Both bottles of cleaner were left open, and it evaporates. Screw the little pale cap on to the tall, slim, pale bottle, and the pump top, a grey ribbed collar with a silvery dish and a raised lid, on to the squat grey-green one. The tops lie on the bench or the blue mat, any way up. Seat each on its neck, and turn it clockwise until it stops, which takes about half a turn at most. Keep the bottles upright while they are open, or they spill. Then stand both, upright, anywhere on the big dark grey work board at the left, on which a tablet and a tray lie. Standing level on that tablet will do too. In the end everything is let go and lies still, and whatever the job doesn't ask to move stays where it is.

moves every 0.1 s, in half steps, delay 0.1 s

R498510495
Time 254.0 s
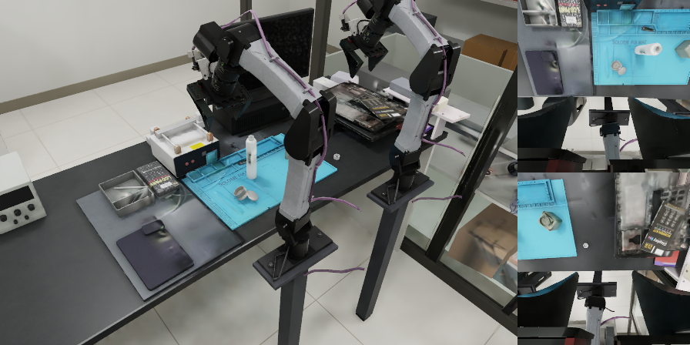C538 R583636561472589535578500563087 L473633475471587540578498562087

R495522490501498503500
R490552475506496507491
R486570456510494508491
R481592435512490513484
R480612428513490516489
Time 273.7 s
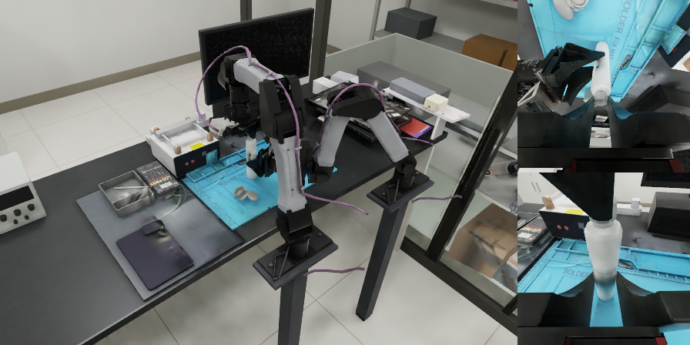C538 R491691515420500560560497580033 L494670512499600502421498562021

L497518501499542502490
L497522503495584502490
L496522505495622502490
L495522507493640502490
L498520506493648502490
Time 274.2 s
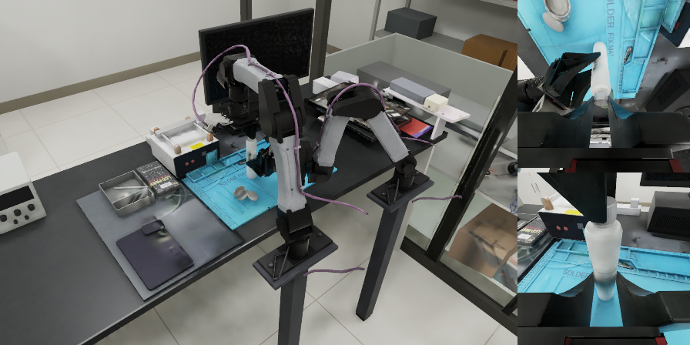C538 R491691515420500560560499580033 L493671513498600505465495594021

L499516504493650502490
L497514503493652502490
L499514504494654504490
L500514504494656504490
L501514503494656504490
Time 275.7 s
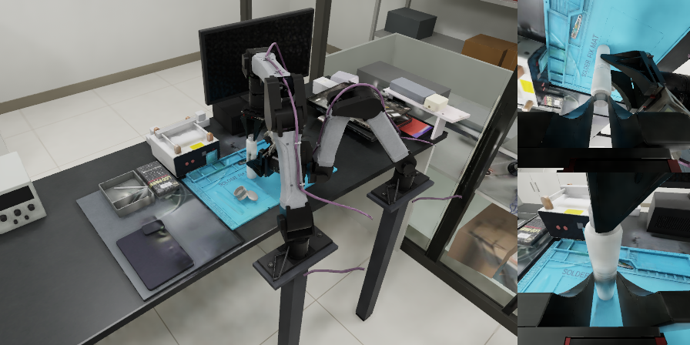C538 R491691515420500560560497580033 L493672516501600503579501438022

L498508499494548500490
L498508499494528498490
L496508499496520499490
L498508499496518499490
L498508499496516499490
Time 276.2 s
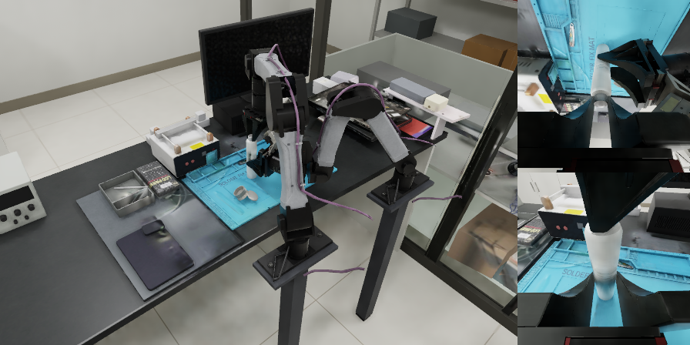C538 R491691515420500560560497580033 L493672516501600502569500428021

L498508499496514499490
L498508499496514499490
L498508499496514499490
L498508499496514499490
L498508499496514499490
L496508499496514499490
L498508499496524499490
L499508497496534499490
L499508497496532500490
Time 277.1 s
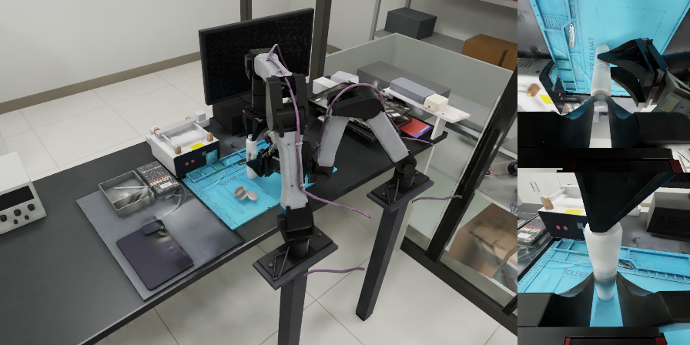C538 R491691515420500560560497580033 L493672516501600502567500426021

L498508499496528500490
L498508499496522500490
L498508499496520500490
L498508499496518499490
L498508499496518499490
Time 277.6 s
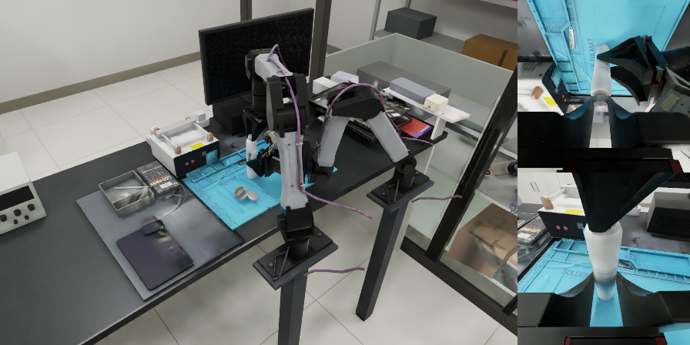C538 R491691515420500560560497580033 L493672516501600502563500423021

L498508499496518500490
L498508499496516500490
L498508499496516500490
L498508499496516500490
L498508499496516499490
L498508499496516499490
L498508499496516499490
R501500498500500500540 L498508499496516500490
R501500498500500500540 L498508499496516500490
R500500500500500500540 L499508497496514500490
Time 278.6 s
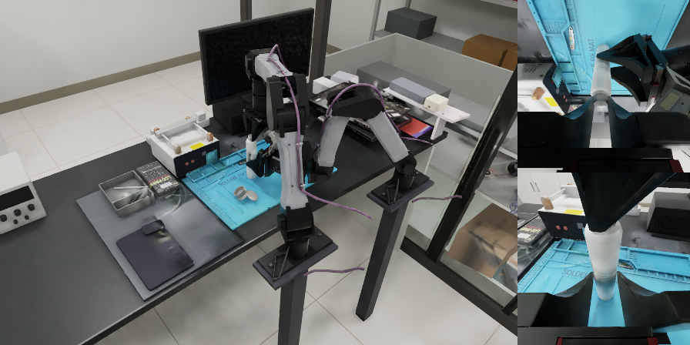C538 R491691515420500560560498580071 L493672517501600502561501421021

R502500501500500500509 L499508497496510499490
R500500500500500500506 L499508497496508499490
L499508497496506499490
L500508496496506499490
L500508496496504499490
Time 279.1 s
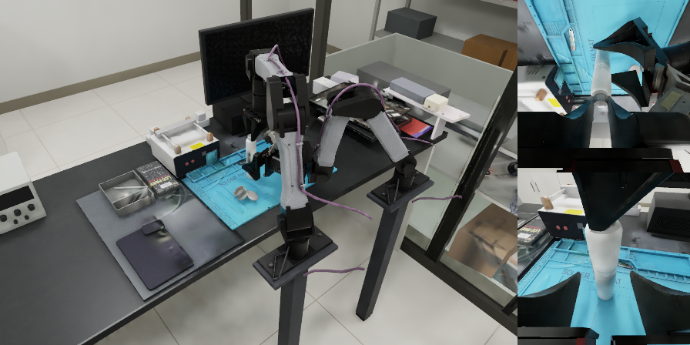C538 R491691515420500560560497580080 L493672517501600501559500419021

L499508497496504499490
R507496494 L501502498496504499490
R514490490 L501496498496504499490
R532474478 L501482498
R545452466 L500468500
R562424459499502508500 L496448499
R577414465498504510500 L492428499508502501490
R589418480493496512500 L479414477516500504490
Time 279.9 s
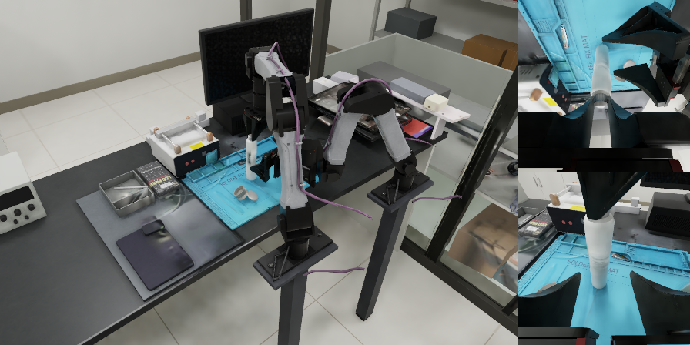C538 R501685508418501558558496582080 L494668514502600496558495419021

R591424491488488515500 L467412456521496506490
R573436499475466523494 L447420412517484506490
R550444497463444531494 L436426374513476505490
R533454493456424533491 L431446353507468503490
R525458479453408529495 L429466347502464501490
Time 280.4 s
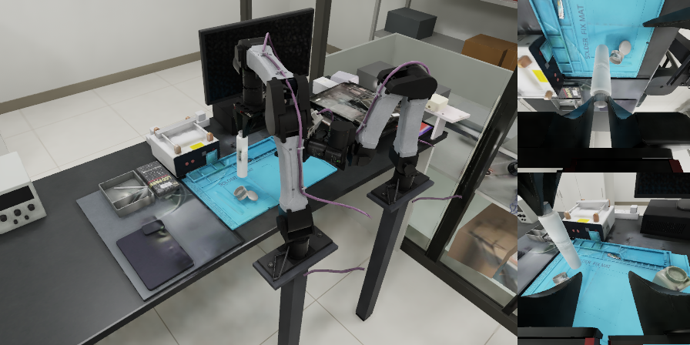C538 R518673513410497543543513589073 L484658497500600501568501426021

R521458461450396524492 L433480349500468500490
R525458445451386518494 L434488350500472500490
R531464435453382506492 L439500355502486501490
R539466431456382498495 L438508362503496503490
R533462435467400498500 L445510385505506504490
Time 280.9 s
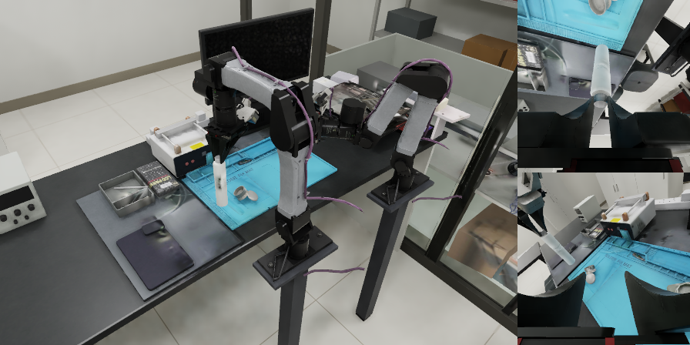C538 R523667516400492494491544589061 L469661464504600497583496444021

R528472442476420495500 L453508403504510506490
R522484453485446494500 L466502432506514507490
R513486471493468497500 L475496448506512507490
R506488485496482499500 L484494468506510507490
R499490497497492501500 L489496479506508507490
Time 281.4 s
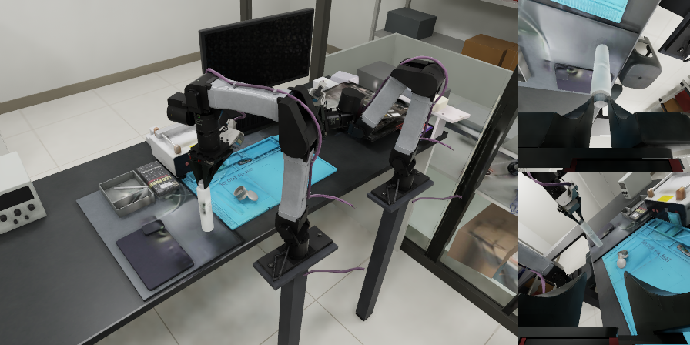C538 R527664507408492462464554576061 L462666449504600497582495443021

R497488503 L493498489506506507490
R495488507 L496500492506502507490
R495490507 L500502496506502507490
R496494505 L500504496504500506490
L499502497504500506490
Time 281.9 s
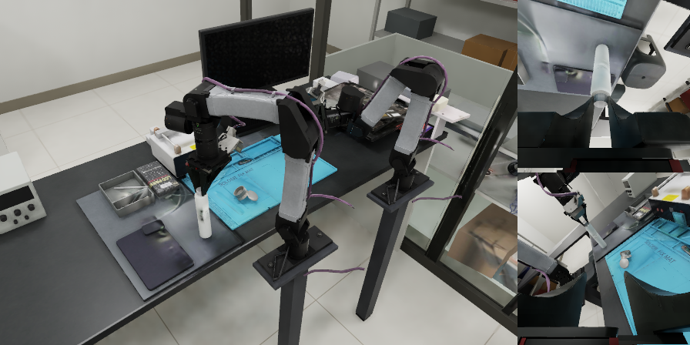C538 R527663508408491461463554575061 L461670448504600497580495440021

L499502497506498507490
L499502497505514504490
L499504497504530501490
L498504499504528500490
L497504501504520500490
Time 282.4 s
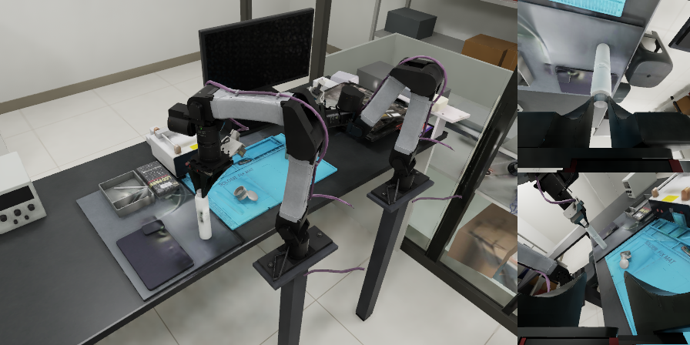C538 R527663508408491461463554575061 L461670447500600498574498433021

L497504501503510499490
L499504502503504499490
L499504502
L499504502
L501504503
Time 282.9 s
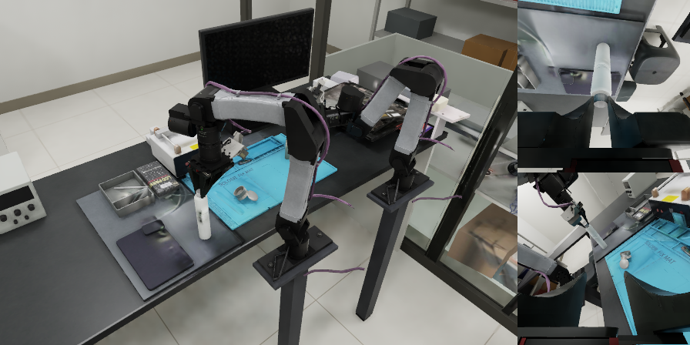C538 R527663508408491461463554575061 L461670447500600497572498430021

L501504503
L501504503
L501504503
L501504503
L501504503
L501504503
L501504503505500498534
L501504503505500498534
L503504503505500498527
L500494504
L499494502
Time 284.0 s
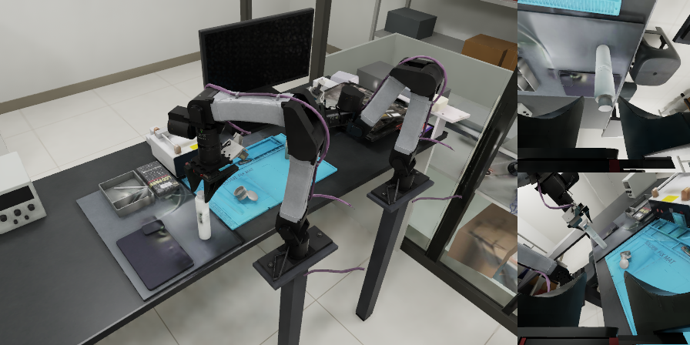C538 R527663508408491461463554575061 L461672448501600499571498430054

L500494500
L498492499
L498484499
L499474502
L504456525
L508442548
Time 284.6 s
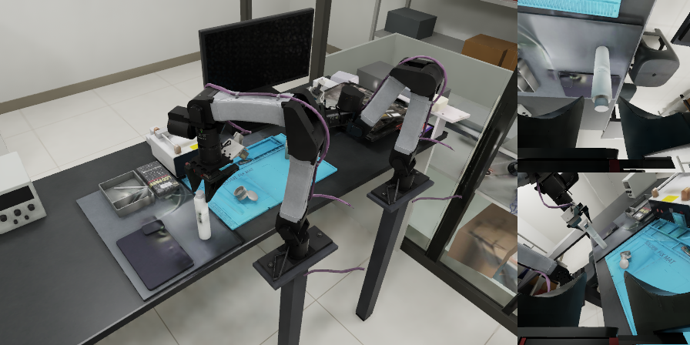C538 R527663508408491461463554575061 L462670447502600499571498430054

L517456581504488500500
L527476600505476491500
L531506588512448474500
L533520572516424463500
L533528559519408456500
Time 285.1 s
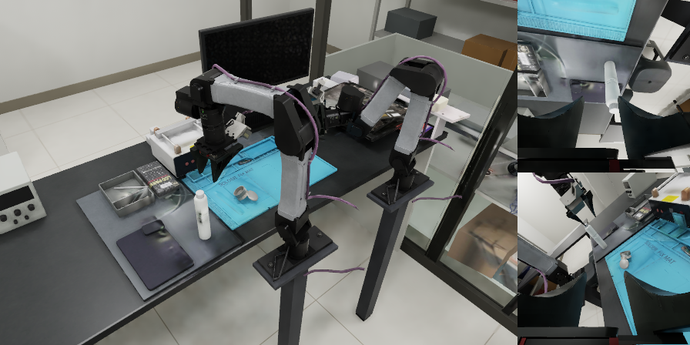C538 R527663508408491461463554575061 L466669464514599506583491445054

L534530558521400450500
L533530555523396449500
L531530559524394447500
L538534559524396443500
L547540556522398436500
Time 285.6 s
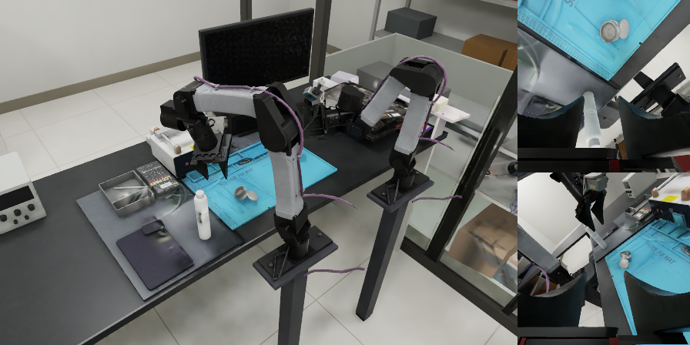C538 R527663508408491461463554575061 L470676471529590532596472494054

L547550556517414442500
L547556556514430450500
L547564552508454462500
L547568545504472472500
L540554536500484478500
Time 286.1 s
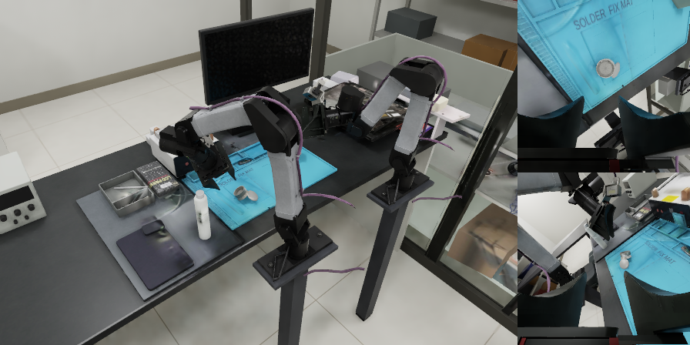C538 R527663508408491461463554575061 L475691480530579554582450527054

L539544527498492482500
L527524519496494488500
L521512512497496490500
L516506508498498493500
L514506507498500493500
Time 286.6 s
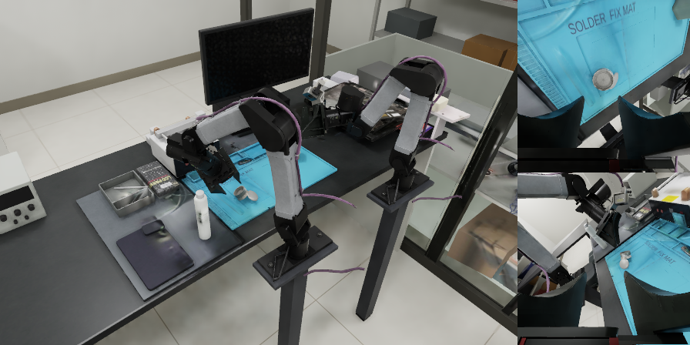C538 R527663508408491461463554575061 L478695482532578554580447529054

L514506507498500493500
L512504507
L511504506
L507504503
L504502501
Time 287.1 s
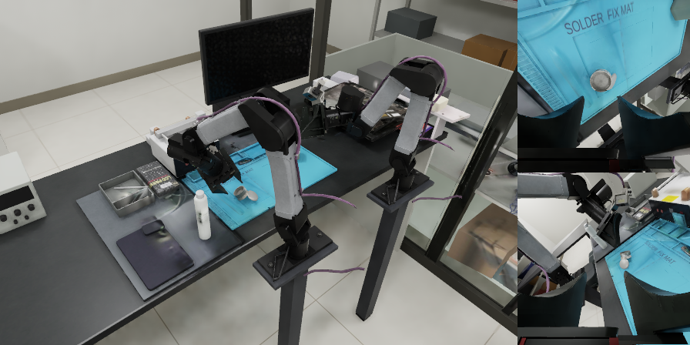C538 R527663508408491461463554575061 L479695483533577554578445530054

hold
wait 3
L501504503
L504510506
L508524512
L515534516
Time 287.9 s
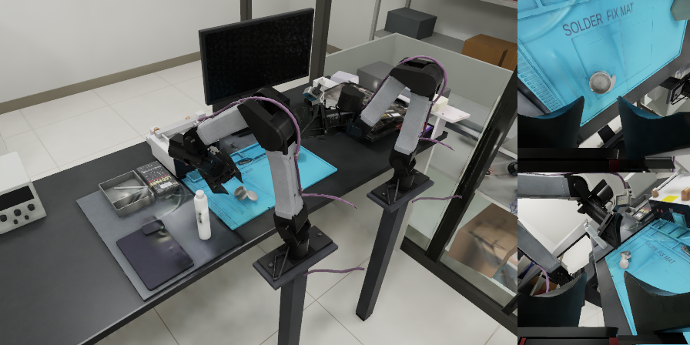C538 R527663508408491461463554575061 L480697485533577554579446529054

L518538520
L520538520
L516530514
L512522507
L506510502
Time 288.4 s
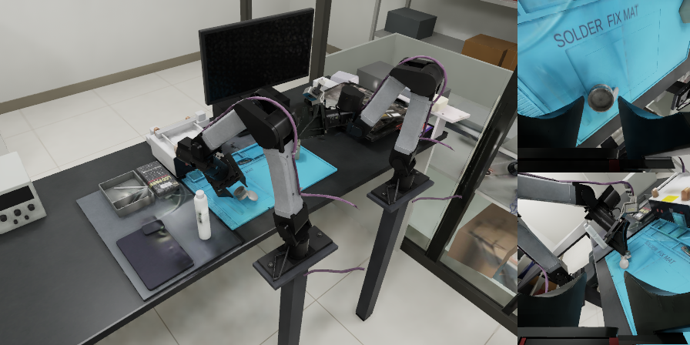C538 R527663508408491461463554575061 L483705489534577554578445529054

L502504501
hold
hold
hold
L499502497500500500460
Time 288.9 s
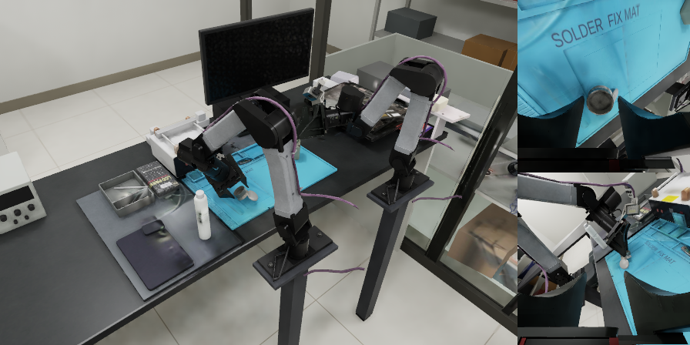C538 R527663508408491461463554575061 L483705489534577554578445530054

L499502497500500500460
L498502499502500501460
L498502499502500501460
L499502497500500500460
L499492497
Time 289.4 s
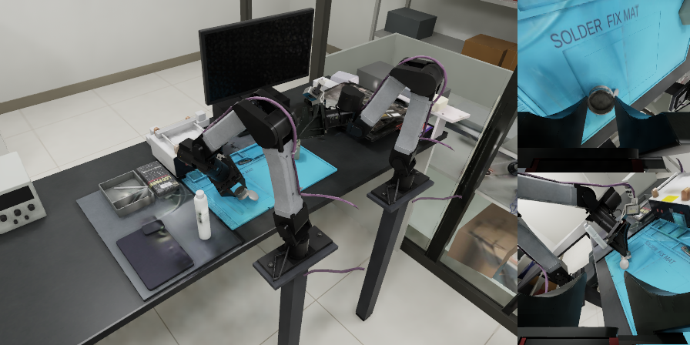C538 R527663508408491461463554575061 L483705489534576555578444529042

L499484497
L502462501499496497490
L504438506500492496490
L513410522498478482490
L519384539498464471490
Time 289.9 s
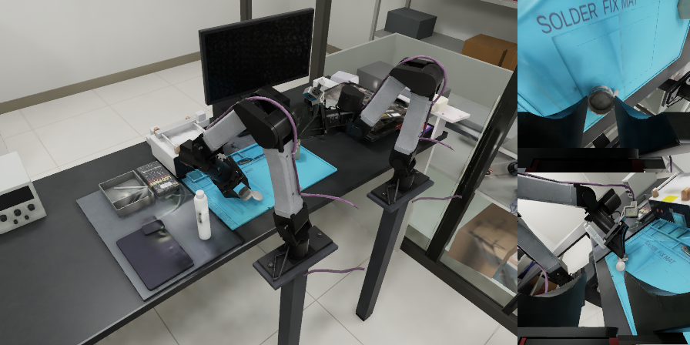C538 R527663508408491461463554575061 L488702487539576551571439536042

L539374555493448450490
L560372563487434431490
L574374566478428415490
L580368566471426406490
L575374562470434410490
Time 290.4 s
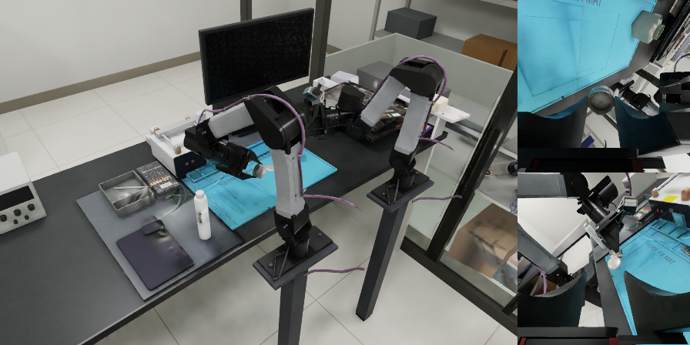C538 R527663508408491461463554575061 L501684495550565557523426563042

L568380557470440414490
L550404542475454431490
L539426527480466445490
L522450515487478465490
L514464507494488481490
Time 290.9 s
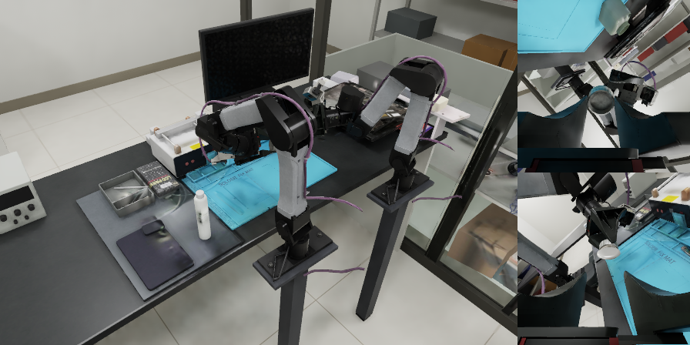C538 R527663508408491461463554575061 L511670502558553562476439576042

L507472505501494492490
L506476502
L506476500
L506478500
L506482500
